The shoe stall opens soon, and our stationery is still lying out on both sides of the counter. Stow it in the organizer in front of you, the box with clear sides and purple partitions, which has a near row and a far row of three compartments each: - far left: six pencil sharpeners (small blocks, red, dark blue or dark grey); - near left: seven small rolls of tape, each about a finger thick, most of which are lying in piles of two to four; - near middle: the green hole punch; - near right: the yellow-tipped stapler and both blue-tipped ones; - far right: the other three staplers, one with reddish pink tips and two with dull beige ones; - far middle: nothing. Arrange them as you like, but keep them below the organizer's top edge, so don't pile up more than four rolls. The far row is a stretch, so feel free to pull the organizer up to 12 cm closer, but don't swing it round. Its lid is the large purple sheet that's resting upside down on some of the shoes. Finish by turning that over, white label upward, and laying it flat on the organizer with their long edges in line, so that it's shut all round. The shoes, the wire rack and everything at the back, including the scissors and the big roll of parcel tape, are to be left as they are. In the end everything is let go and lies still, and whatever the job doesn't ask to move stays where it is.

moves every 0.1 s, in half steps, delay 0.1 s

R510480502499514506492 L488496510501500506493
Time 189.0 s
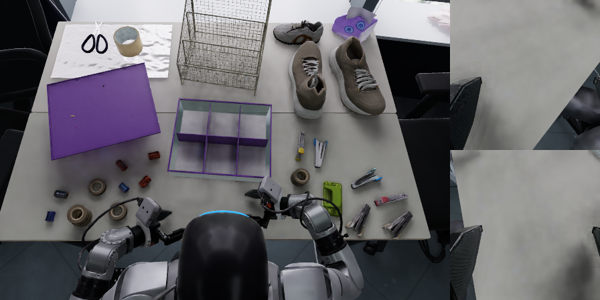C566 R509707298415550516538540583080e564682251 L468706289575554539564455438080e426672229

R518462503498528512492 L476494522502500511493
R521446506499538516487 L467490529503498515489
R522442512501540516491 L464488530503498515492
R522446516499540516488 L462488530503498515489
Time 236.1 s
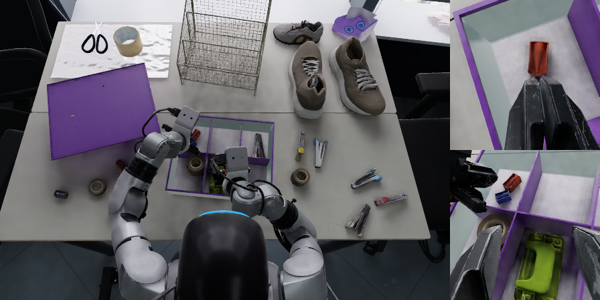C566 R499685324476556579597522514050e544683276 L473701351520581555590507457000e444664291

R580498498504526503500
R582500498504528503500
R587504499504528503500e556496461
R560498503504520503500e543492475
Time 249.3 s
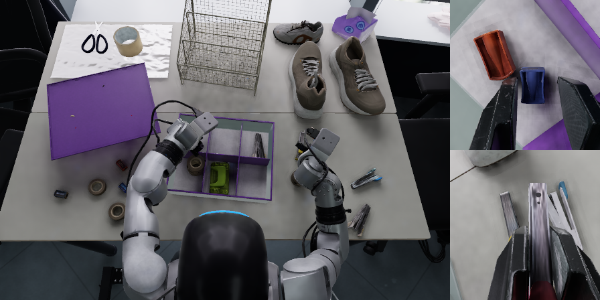C566 R560694337533567567584512446012e559680270 L478710348516596525566509425026e458654298

R406506526493472505490 L500494500
R434508517493480503490 L500496500
R434508515493482503490 L498490502
R422504519493478505490 L498484502
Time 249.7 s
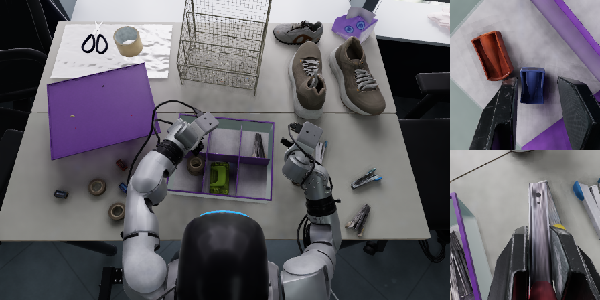C566 R549694341525569568589512455012e555679275 L478710347516596525565509425026e458654298

R404502524493472505490 L500480502
R432504515493480503490 L498486500
R432506515493480503490 L498488500
R420504518495478505490 L498484500
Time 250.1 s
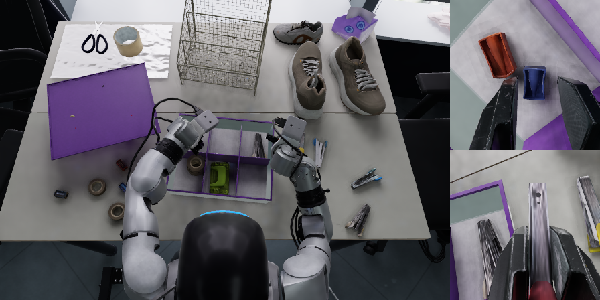C566 R538694344517571568593513464012e550677280 L478708348515596525565510425026e458652298

R404500524495472505490e451488534 L500480500
R407502522493474503490 L500478500
R411502523494474501490 L500476500
R441524512488484500490 L498478498501496494500
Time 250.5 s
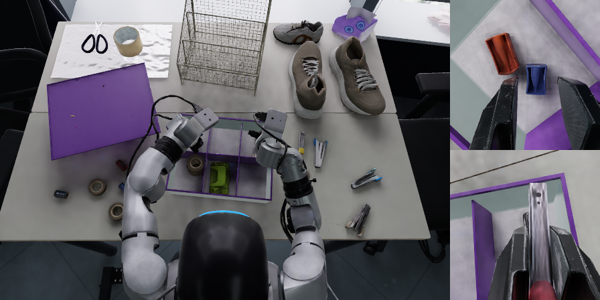C566 R524693349505573568596515477012e544675284 L478704348515595526565510425026e457651298

R462548499480490497490 L498482498502494490500
R475558494478494496490 L503482496500494486500
R474554495480494497490 L505484497501494484500
R472550495482494499490 L503484496501494484500
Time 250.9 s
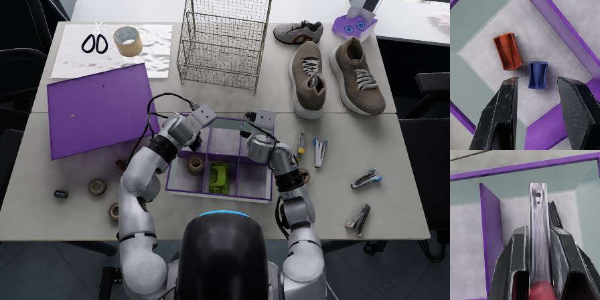C566 R521701349505580560597511477012e541674287 L477702348518594527567508426026e454650298

R472546495484496499490 L505486497501496484500
R474528497490496498514 L507488497500498488500
R478510498496494499506 L507494497501498492500
R481506495498494500500 L504496499
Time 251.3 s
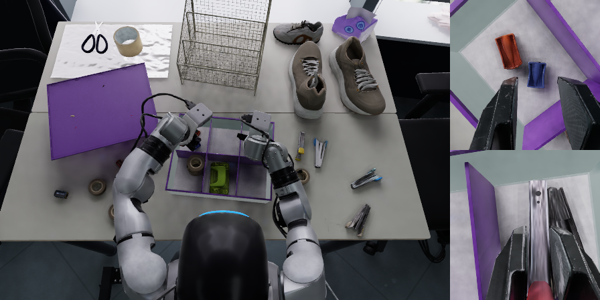C566 R520708348507584554597508476017e539673288 L477700348524593529569505428026e451650297

R480500497500494500500 L503498496
R480500497500494500500
R480500497500494500500
R484498499
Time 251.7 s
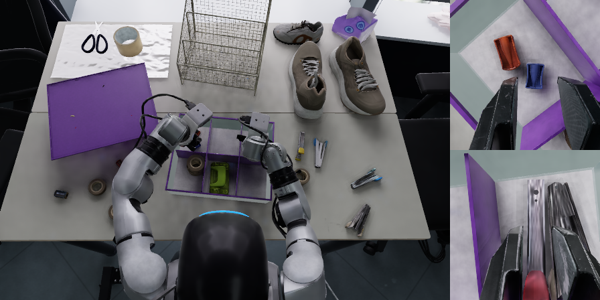C566 R519708348506584553597507477018e538673288 L478700348524592529570504428026e451650297

R490498500
R494498501
R502464502511498504500 L496478499504494490500
R509432506521498506500 L492456497510490479500
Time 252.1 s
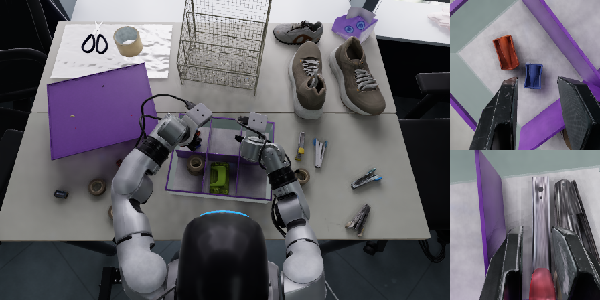C566 R518708348506584554597508478018e538673288 L478699347525592530570503429026e449650296

R514414498525498506500 L481458491508492479500
R524416492524500504500 L476466484503498482500
R524424488520500503500 L472476485500500488500
R541456475516504501513 L465486482498502489507
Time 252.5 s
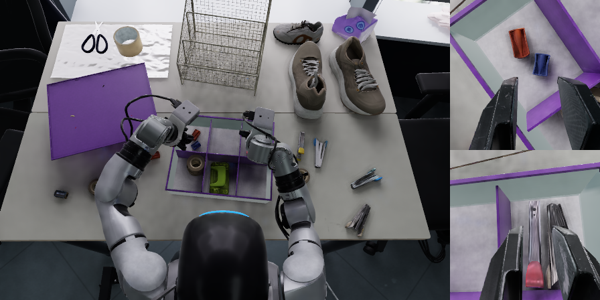C566 R521692348503574567597513481018e543675285 L471693346532588535575499434026e440650293

R558486459512508500513 L459492479497502491507
R568500451513510498508 L453494480497502493505
R544494469510506500500 L474496485499504496500
R544496469511504498510 L470502487497504495506
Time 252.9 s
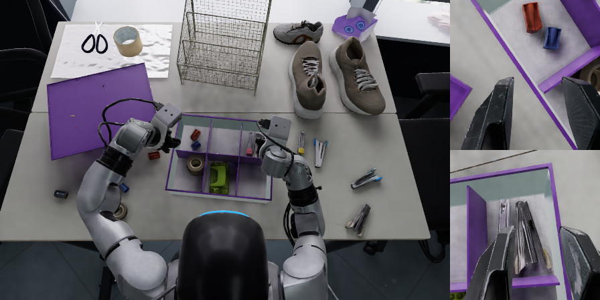C566 R530691341507570571596514478030e549679279 L462691342535587533575495434033e433649288

R556502461509506497510 L456506482496504497505
R569508451511508498506 L438508481496502499500
R544500469510506500500 L462506487
R546498469511506498511 L462506487498502500506
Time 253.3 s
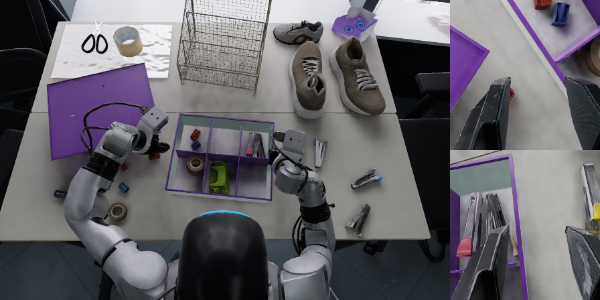C566 R539693334509566574596514475040e554683270 L455692339537588530574491434037e429647284

R558500461511508496511 L452506483496502497506
R572508448509510495506 L437508479
R549500466509508497500 L458506486
R551498466507510497507 L456506486498502502500
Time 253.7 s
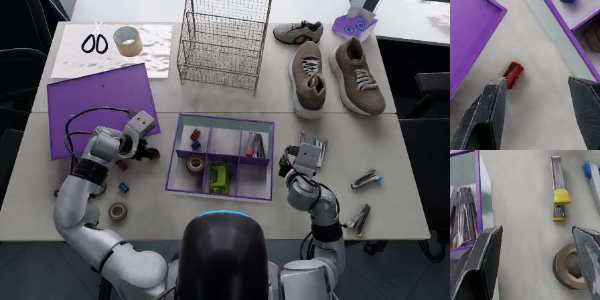C566 R548694327513562577595514472050e559684260 L446693336539587529574489434043e426647280

R558502459505512495507 L448506483
R571508445503514494500 L433510476495500503500
R551502464505510495500 L454508484
R551500462501512496500 L456506484499500504500
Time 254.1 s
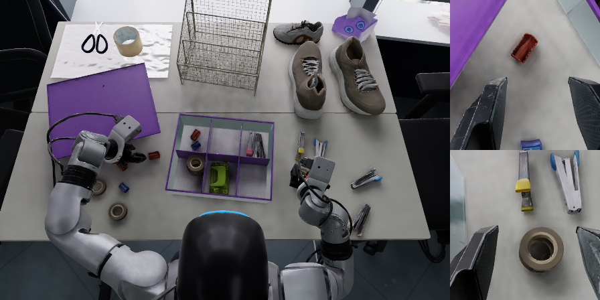C566 R556695320518560578594514468056e561684250 L438694333539588527573488433043e423646277

R559504454495514495500 L445508478499498506500
R568510437491518494500 L434510472497498506500
R546506457494512497500 L454508482
R546504457494512497500 L452508481499500506500
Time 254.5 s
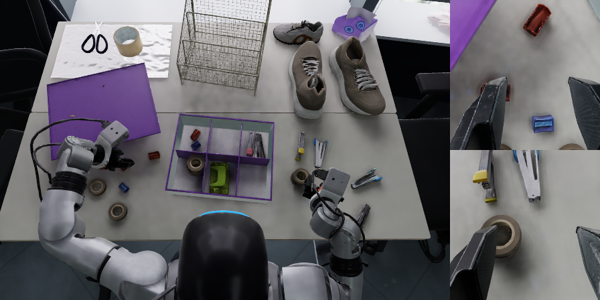C566 R564695313525562575591511461056e563683242 L431695329538589526574488434043e422645274

R554506449493514495500 L443508476499500506500
R565512432489516494500 L430510469499500508500
R547504453495512495500 L451508479
R547504453494512497500 L451508477499500506500
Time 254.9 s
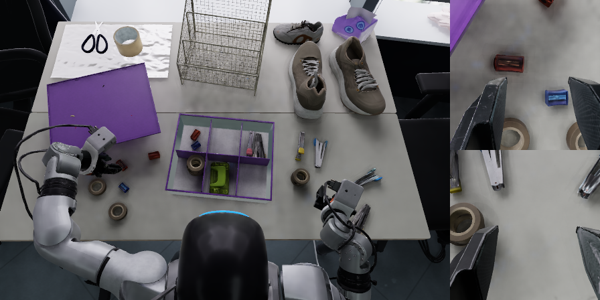C566 R572697305531564570588508454056e563681234 L423696326536590526574490433043e420645272

R554506447492516497500 L444510472497498506500
R564512434489518494500 L435510468497498508500
R551508450493514495500 L449506477497498506500
R546506455493514495500 L453506478497498506500
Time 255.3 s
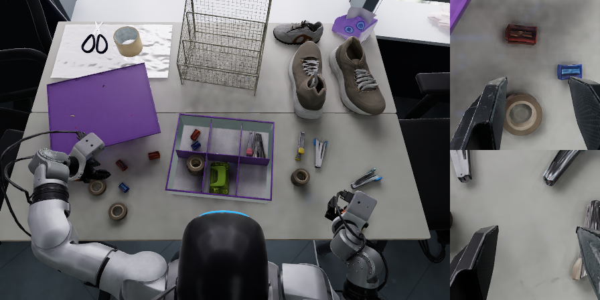C566 R579697297536565567585506448056e562679228 L415697322534590525574491433043e420645270

R542506459492512497500 L457508478497498506500
R540508456490512496500 L459510477497498506500
R535508462492510497500 L467508480497498506500
R532506467492510497500 L473508481495498505500
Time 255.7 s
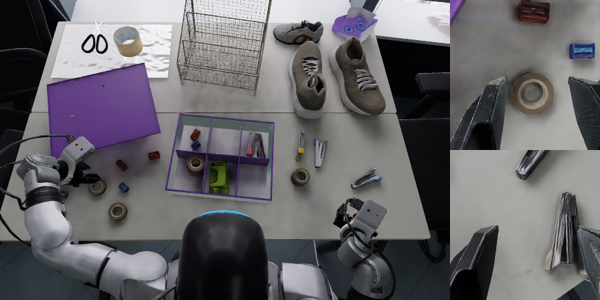C566 R584698291540566563583504444056e561678224 L409697320532591526574492433043e419646270

R530506471492510497500 L475508483495498503500
R526506470492508497500 L475508483
R525506472494508497500 L478508486
R526506470494508497500 L476508484495498505500
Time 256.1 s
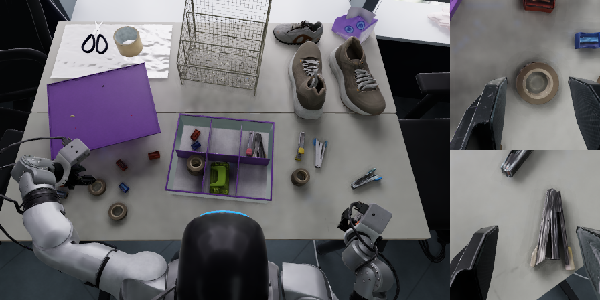C566 R586698289542567562581503442056e560677223 L407697319532591526574493434043e420646270

R525506472492508497500 L478508484495498505500
R521506475492506497500 L482508485
R516504480494506497500 L486508487
R513502482494506497500 L490508488
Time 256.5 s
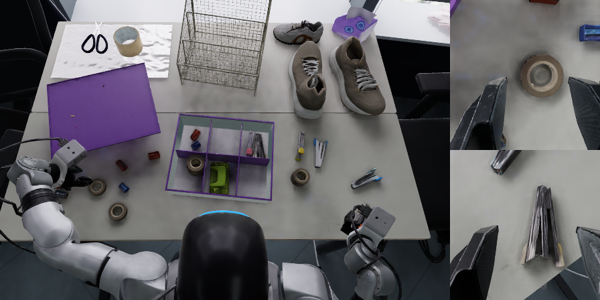C566 R588699288543567561581502441056e560677221 L405697318531592526575494434043e420647270

R513504482494506497500 L492508488
R511502484494504499500 L492508488
R511502484494504499500 L492508488
R510502490 L493504493
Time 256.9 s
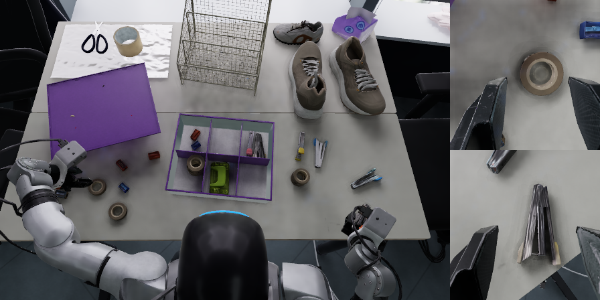C566 R589699286544568559580501440056e560676221 L405698317531592524575493434043e420647270

R505502493 L495500495
R503500496 L494500497
hold
hold
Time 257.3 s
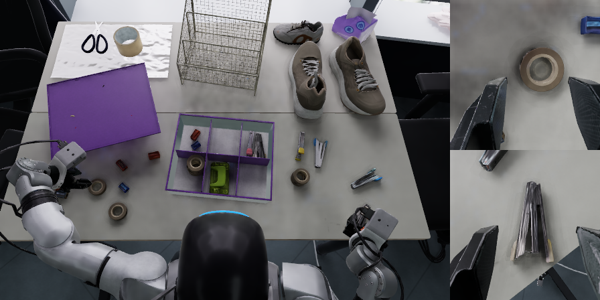C566 R589699285544568558579500439056e560676221 L404698317530592524575493435043e420647270

hold
hold
R513522517495500503500 L501522506504500503491
R526542535493500507500 L500544510505498505491
R523538528493500505500 L500536510506498503494
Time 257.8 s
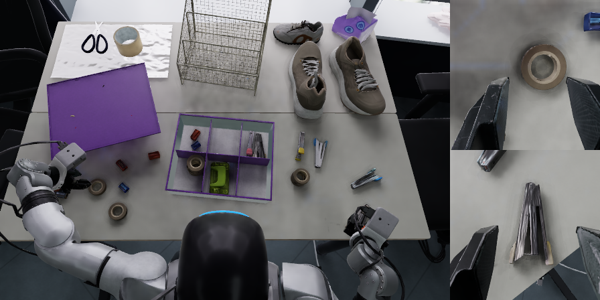C566 R591701288543569557579501439056e561676223 L403702316527593523575494435035e420649271

R517542517491500505500 L503528515508498499492
R513546517493500503500 L500530514508496501493
R511548518 L500538512506496501500
R506546511 L500534510
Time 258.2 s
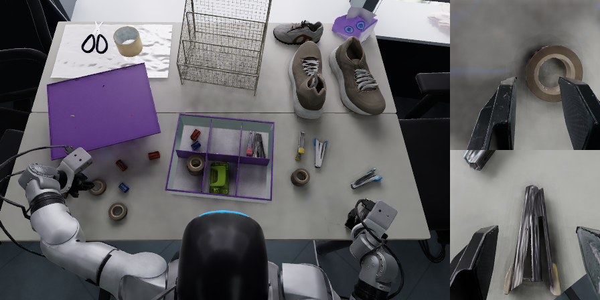C566 R594709291542573554579500439056e563678227 L404709318526593525576497435028e421652272

R503528507 L499518508
R501512506 L495506503
R499502506
R497500506
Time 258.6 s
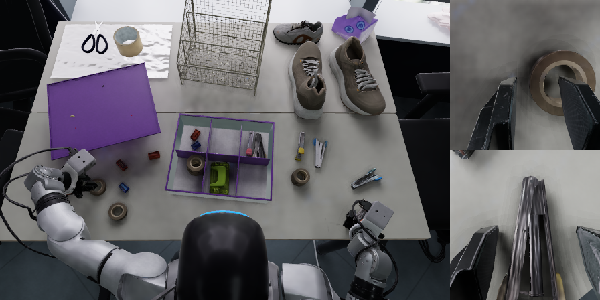C566 R595713291542573553579499439056e562679228 L404711318526593527576497435028e421655273

R497500506502498500460 L500500502502500500472
R497500504500500500460 L500500502502500500472
R498500502500500500460 L502500500500500498486
R498500500500500500471 L502500500500500498491
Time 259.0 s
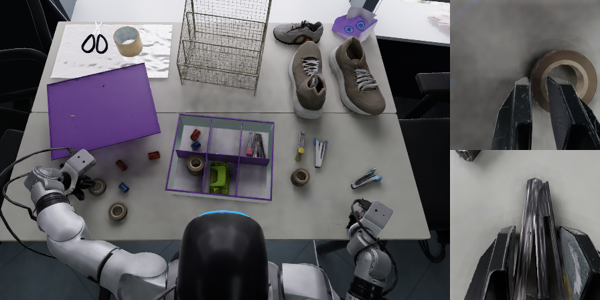C566 R594713292542573554579500439030e562679228 L404711319526593527576498435011e421655273

R498500500500500500471 L500500500500500500491
R500500500500500500471 L502500500500500500491
R500476500502500498490 L502476502
R500452502 L502452502
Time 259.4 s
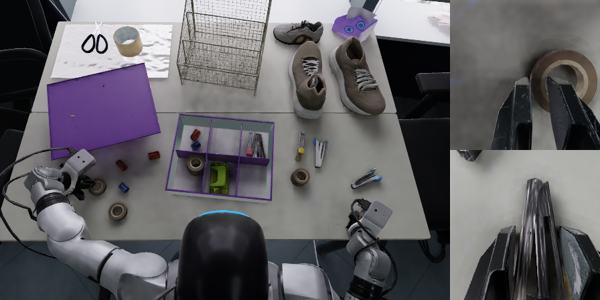C566 R594713292542573554579500439030e562679228 L404711319526593527576498435011e421654273

R499424506511496494490 L505428505496502499491
R500408512516496489490 L509418508492504499491
R500434510514496490490 L504448503492502501491
R501466506507498495490 L494482491491498503491
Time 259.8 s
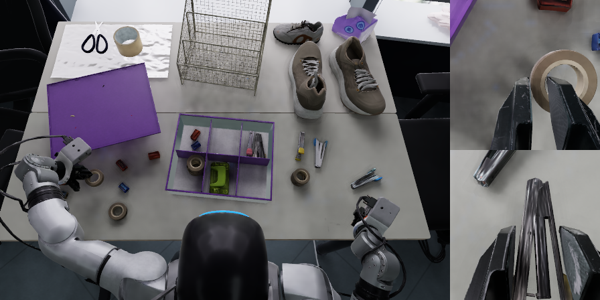C566 R594700293544568559580500440030e564677228 L406697322528592527574497433011e421648272

R502488502 L490502488493498503491
R502492500 L495500495
R502494500 L492500497
R504494501
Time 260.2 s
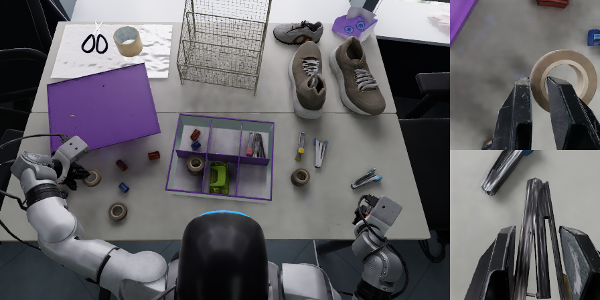C566 R594699293544567560580500441030e564677228 L405697321527593525575495434011e421647273

R502496500
hold
hold
hold
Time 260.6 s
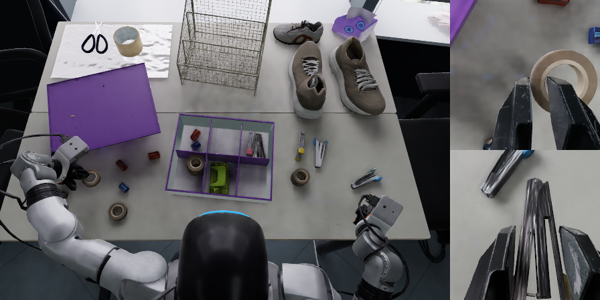C566 R594699293544567560580500441030e564677228 L404697320527593524575496434011e421647273

R478498522500492500490 L524498502498506498491
R456496543500486498490 L548496506496512497491
R439498558498480498490 L565494509497516495491
R455502539498484500490 L547494508499510496491
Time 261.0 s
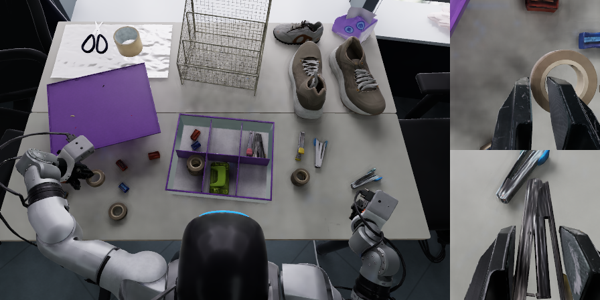C566 R590698298542565563583500444030e565677231 L409697321528594521572494430011e421646272

R455504539496484499490 L547492508499510496491
R447502546498482498490 L553490509499512496491
R435498560498478498490 L565490509497514493491
R455504537498484498490 L544494506497508495491
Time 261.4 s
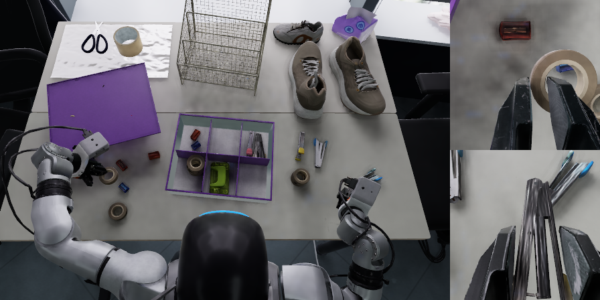C566 R581697308535565567589499454030e566679239 L420696322533593516565490424011e421645272

R455504537496484497490 L546494506497510495491
R450504544496484497490 L556494508497512495491
R437500558498480498490 L568492508497516495491
R455504537496486499490 L546496504498512498491
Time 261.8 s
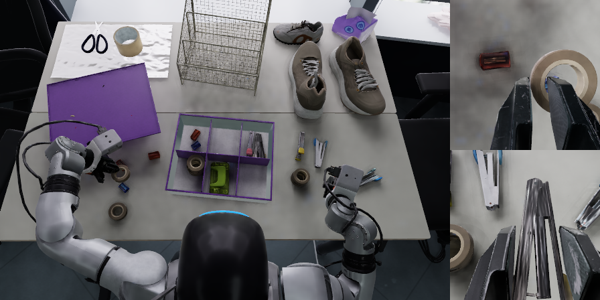C566 R572696316529564571593498464030e567680246 L429695324536592512559487421011e421645274

R453506534496486497490 L546496504498512498491
R446502543496482497490 L554494503500512498491
R431498555498478498490 L566492506501516496491
R453504536496486497490 L546494502501512496491
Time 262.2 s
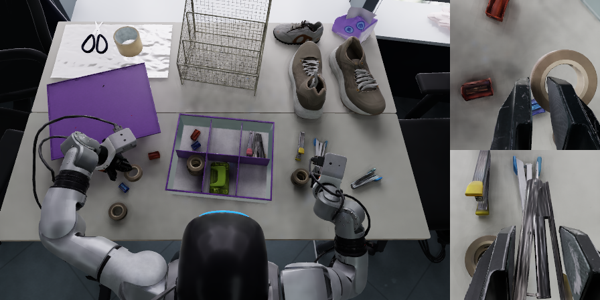C566 R563695324523564573596496473030e565680255 L437695324538592507553485416011e422645275

R452506532492488497490 L550492503503510496491
R444502539489486496490 L557492500505512497491
R426500550486482498490 L573490501505516495491
R446506531488486498490 L555490501505512493491
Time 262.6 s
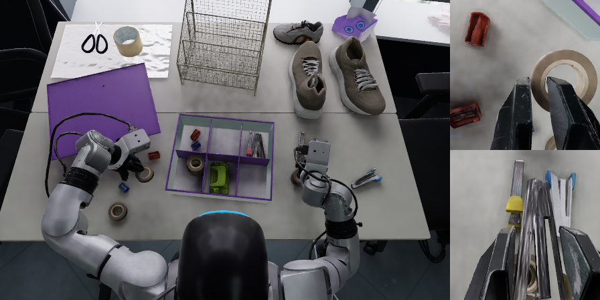C566 R554694331518567572598493481030e563679265 L445695323539592505546485413011e423645277

R446508529488488498490 L553488499505510493491
R439502536489486496490 L560488496507512493491
R423496547488482498490 L572490494507514495491
R446500529490488496490 L555490498505512495491
